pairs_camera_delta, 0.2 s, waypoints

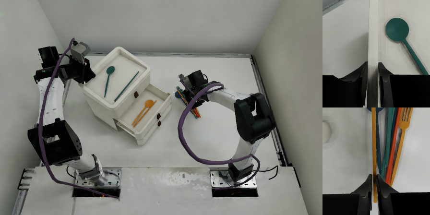R 153 -6 1051, -22 14 96, 88 -39 26, 4. L -307 -151 886, 48 -35 81, 83 48 -28, 16. Camera 964, 2 -50 -87

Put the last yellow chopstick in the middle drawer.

R: position x=+2 y=-36 z=-35 rotation rx=+3.7 ry=+6.6 rz=+13.3 grip=-4 | L: position x=+0 y=+0 z=+0 rotation rx=+0.0 ry=+0.0 rz=+0.1 grip=-16
